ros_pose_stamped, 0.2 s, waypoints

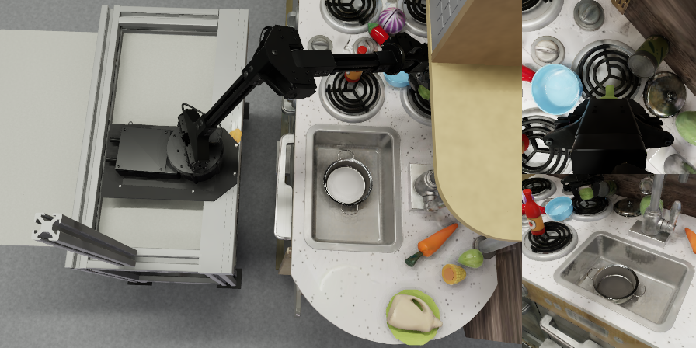R 432 162 142, 31 12 -94, 72 -68 15, 33. Camera 142 -277 1019, -2 27 -96, 100 8 0
pose: {position: {x: 0.4319, y: 0.1622, z: 0.1422}, orientation: {x: 0.901, y: 0.401, z: 0.166, w: 0.009}}
gripper: {position: 0.0330}

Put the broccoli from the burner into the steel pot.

pose: {position: {x: 0.4316, y: 0.1607, z: 0.1427}, orientation: {x: 0.901, y: 0.400, z: 0.166, w: 0.009}}
gripper: {position: 0.0264}
